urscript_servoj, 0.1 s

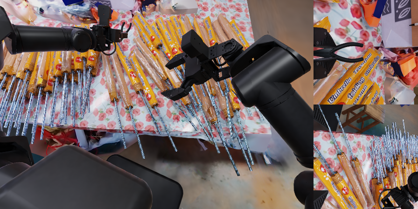R joints -86 -43 73 -104 -50 40 63, 430 33 250, -19 68 -71, 96 27 -1, 108. L joints 69 131 40 -83 131 0 30, 694 376 102, 72 16 -68, 22 -98 0, 20. Camera 147 -73 753, 36 16 -92, 41 -91 0
servoj([-1.4966, -0.7436, 1.2799, -1.8096, -0.8794, 0.6990, 1.0951]) # right
rq_move(0) # right
servoj([1.1976, 2.2950, 0.6984, -1.4470, 2.2923, 0.0055, 0.5185]) # left
rq_move(208) # left

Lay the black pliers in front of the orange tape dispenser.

rq_move(1) # right
servoj([1.3607, 2.4772, 0.7668, -1.1701, 2.4529, -0.0361, 0.5848]) # left
rq_move(255) # left
